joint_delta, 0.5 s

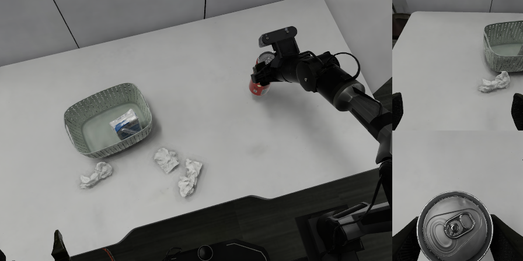R joints 8 93 -60 0 27 -3, 406 -249 171, 57 10 -81, 17 -99 -1, 57. L joints -1 -1 -28 7 64 -5, 106 328 248, 83 10 -55, 10 -99 -3, 100. Camera 20 31 933, 33 -8 -94, -24 -97 0

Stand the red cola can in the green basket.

R681545332495574515459
